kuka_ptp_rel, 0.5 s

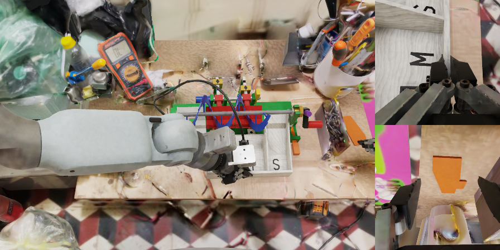R joints -58 80 61 87 138 41 63, 449 -433 52, 49 9 -87, -19 98 0, 62. L joints 2 -64 78 -83 -46 16 14, 360 -109 38, 2 -63 -78, -100 -3 0, 6. Camera 103 46 844, 44 1 -90, 1 -100 -1

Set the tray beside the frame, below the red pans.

R: GRIP(63.0)
L: PTP_REL {A1 -0.43, A2 -0.57, A3 -0.19, A4 1.70, A5 -0.12, A6 -0.58, A7 1.22}
L: GRIP(0.0)
